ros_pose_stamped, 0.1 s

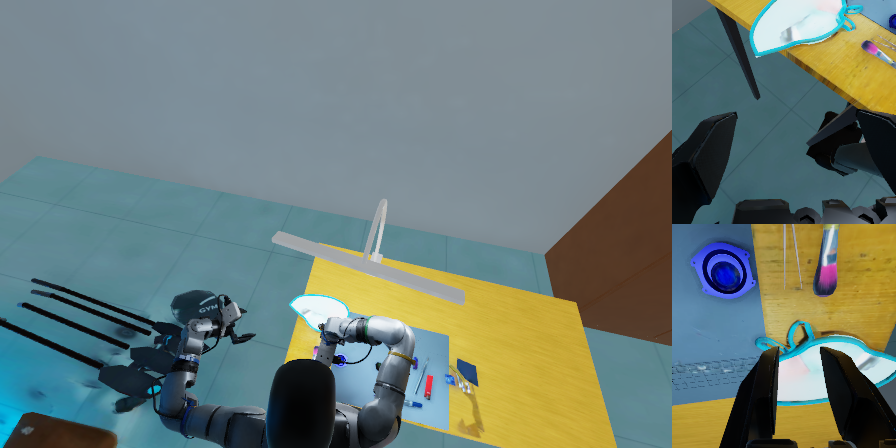R 268 -29 74, 15 10 -98, 26 96 13, 28. L 293 228 133, 38 -67 -64, -86 -50 2, 82. Camera -56 -37 1079, 62 -1 -78, 1 -100 2
right_pose: {position: {x: 0.2679, y: -0.0288, z: 0.0743}, orientation: {x: 0.133, y: 0.987, z: 0.059, w: 0.065}}
right_gripper: {position: 0.0281}
left_pose: {position: {x: 0.2930, y: 0.2277, z: 0.1331}, orientation: {x: 0.787, y: -0.449, z: 0.363, w: 0.218}}
left_gripper: {position: 0.0818}

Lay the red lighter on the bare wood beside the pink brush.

right_pose: {position: {x: 0.2905, y: -0.0971, z: 0.0621}, orientation: {x: 0.126, y: 0.984, z: 0.072, w: 0.107}}
left_pose: {position: {x: 0.2930, y: 0.2276, z: 0.1331}, orientation: {x: 0.787, y: -0.449, z: 0.363, w: 0.219}}
